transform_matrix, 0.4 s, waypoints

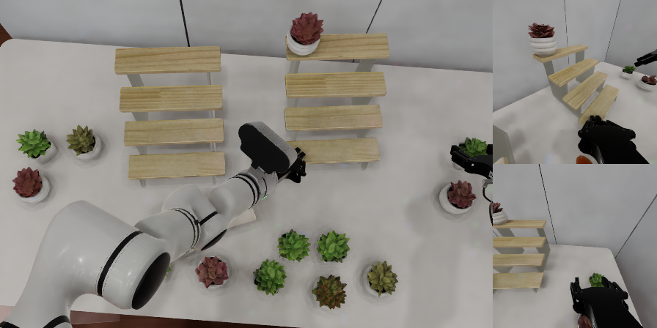R 436 -453 114, 71 2 -70, 3 -100 0, 63. L 453 -124 56, 55 -54 -64, -70 -71 -1, 7. Camera 150 -3 850, 34 -2 -94, -1 -100 2
right matrix: 0.699 0.027 0.715 0.436 0.022 -1.000 0.016 -0.453 0.715 0.005 -0.699 0.114; gripper: 0.063
left matrix: 0.451 -0.705 0.547 0.453 -0.454 -0.709 -0.539 -0.124 0.768 -0.005 -0.640 0.056; gripper: 0.007

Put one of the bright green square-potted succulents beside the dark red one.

right matrix: 0.703 0.001 0.711 0.415 0.000 -1.000 0.002 -0.493 0.711 -0.001 -0.703 0.096; gripper: 0.064
left matrix: 0.463 -0.706 0.536 0.447 -0.465 -0.709 -0.531 -0.121 0.754 -0.004 -0.656 0.049
